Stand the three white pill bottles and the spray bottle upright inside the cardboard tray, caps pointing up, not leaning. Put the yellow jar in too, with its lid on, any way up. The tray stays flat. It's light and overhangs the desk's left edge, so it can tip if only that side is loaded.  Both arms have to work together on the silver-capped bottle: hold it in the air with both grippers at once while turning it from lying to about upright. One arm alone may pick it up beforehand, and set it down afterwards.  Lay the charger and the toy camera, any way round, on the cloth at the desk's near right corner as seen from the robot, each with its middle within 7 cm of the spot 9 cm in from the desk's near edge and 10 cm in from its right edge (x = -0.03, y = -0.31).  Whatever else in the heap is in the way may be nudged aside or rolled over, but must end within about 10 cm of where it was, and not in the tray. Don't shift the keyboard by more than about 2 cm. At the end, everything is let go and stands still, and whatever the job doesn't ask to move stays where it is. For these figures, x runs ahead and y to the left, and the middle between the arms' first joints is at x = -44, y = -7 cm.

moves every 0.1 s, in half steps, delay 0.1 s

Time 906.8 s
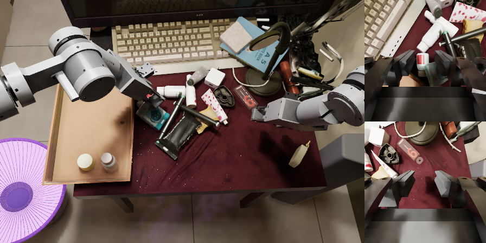C566 R559672327501593536599505484042e615611251 L490679346531591526563500423042e408588272

R406516584520452499500e501472556
R418516580520456497500e501470556
R436512575518462499500e502472550
R453506570516468499500e504474542
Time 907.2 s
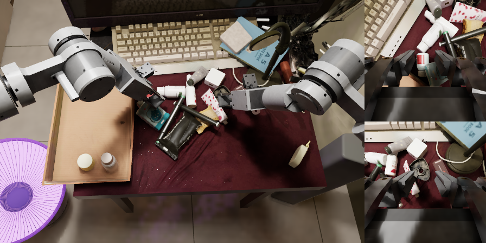C566 R538676346485587548597503524042e615605263 L490679346531591526563500423042e408588272

R467504563516476499500e502476536
R480500549512484499500e501482526
R491498530506492498500e499488516
R497500512e500496506
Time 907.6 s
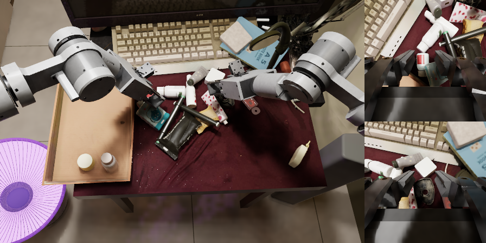C566 R533676357480583552593500537042e615601269 L490679346531591526563500423042e408588272

hold
hold
hold
hold
R498508508500498500529 L496508502500496500500
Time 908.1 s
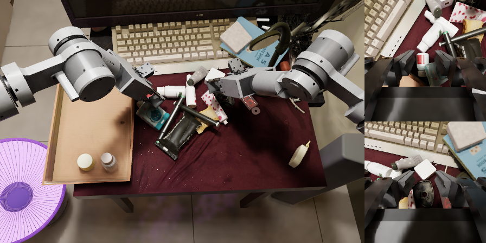C566 R534677357480583552593499537042e614600270 L490679346531591526563500423042e408588271

R495516516500498500529 L494518504500494500500
R493520516500500502520 L492520506500494500500
R491520516 L490514498
R493522516500498500500 L488510489
